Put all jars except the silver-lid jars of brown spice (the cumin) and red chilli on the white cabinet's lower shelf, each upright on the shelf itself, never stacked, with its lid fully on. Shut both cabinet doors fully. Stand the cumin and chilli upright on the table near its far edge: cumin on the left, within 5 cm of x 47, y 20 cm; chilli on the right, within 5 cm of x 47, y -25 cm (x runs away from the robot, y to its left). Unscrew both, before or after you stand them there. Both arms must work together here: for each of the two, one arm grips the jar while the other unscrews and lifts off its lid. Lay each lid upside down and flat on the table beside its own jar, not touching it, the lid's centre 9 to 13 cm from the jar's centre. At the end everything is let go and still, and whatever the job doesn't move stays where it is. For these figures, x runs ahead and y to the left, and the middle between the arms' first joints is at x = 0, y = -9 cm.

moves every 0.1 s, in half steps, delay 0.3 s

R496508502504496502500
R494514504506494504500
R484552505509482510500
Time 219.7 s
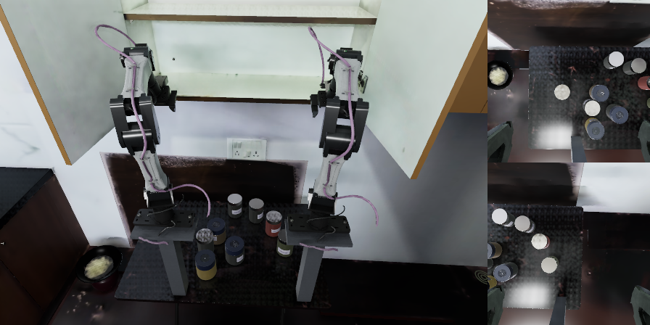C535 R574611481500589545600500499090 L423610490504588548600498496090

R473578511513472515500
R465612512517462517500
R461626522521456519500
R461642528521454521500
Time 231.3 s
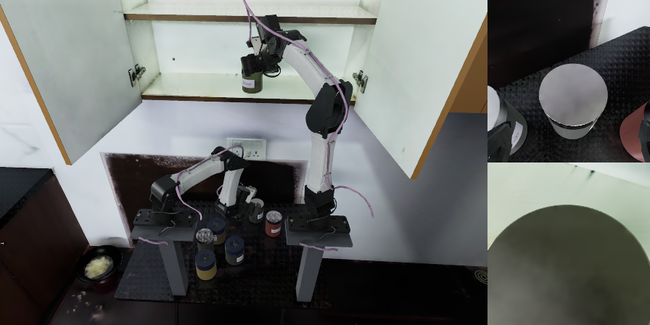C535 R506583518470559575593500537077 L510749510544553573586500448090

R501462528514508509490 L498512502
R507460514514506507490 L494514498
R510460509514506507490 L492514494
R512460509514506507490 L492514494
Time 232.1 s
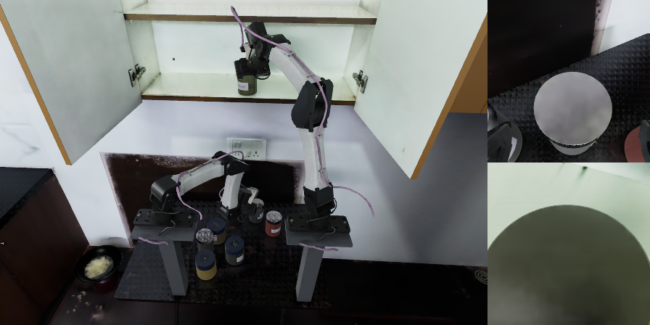C535 R503589527475562574595499533077 L511750512544551574586500449090

R502464504512502507490
R500472502510500505490 L502496502
R498480500508500504490 L500496502
R500484498
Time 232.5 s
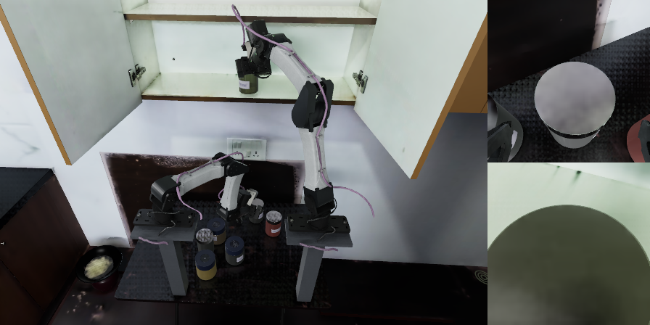C535 R504587528476560576595500530077 L510752511543552574586500449090

R500486496
R502490494
R502494494
R502498494
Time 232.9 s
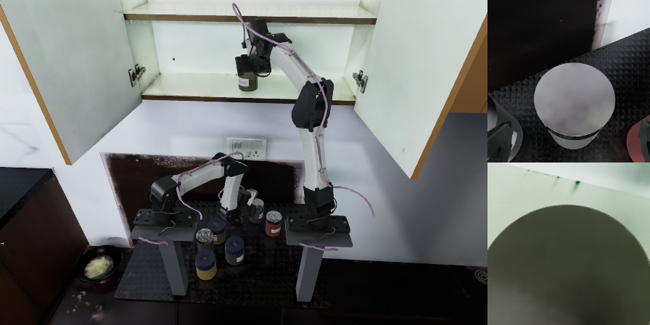C535 R504585529475557578595500530077 L510752512543552574586500449090

hold
R500506500
R498504500
R498504502
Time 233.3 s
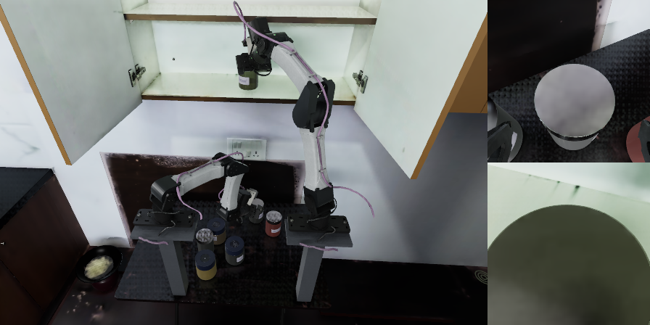C535 R504584528475556579595500530077 L511752512544551574586500449090

R498504502
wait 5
R498508504 L500518500498500502500
R496514508498500498490 L496536500496500504500
R493520512 L498560506
R493526516 L496582506494500506500
R493532518 L497584510492502506500
R493532518 L499578514492502506500
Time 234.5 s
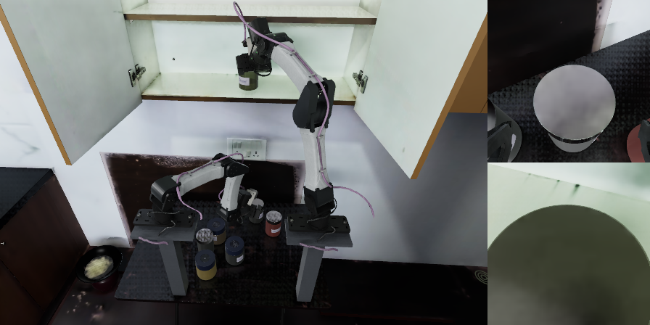C535 R504584528475556579595500530077 L511754513544550575586500450090

R495526514 L507558520494502506500
R497518510 L513544523494502504500
R500512508 L513534521494504506500
R502508502 L511530519494504506500
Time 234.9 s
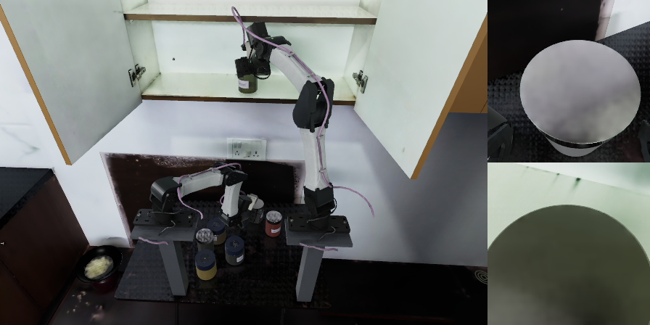C535 R503589530476558578595500530077 L512764516543551575587500451090

R504508496 L509522514494504506500
R506508494 L509518510496504504500
R506510494 L510510507498504504500
R506510494 L510506505
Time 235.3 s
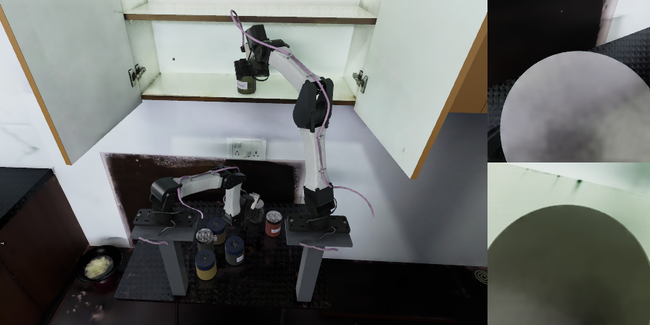C535 R502589531475556579595501530077 L515766520543550575587499451090

R506508494 L506508500
R506508494 L504508498
R504508496 L506506500
R504508494 L506506500
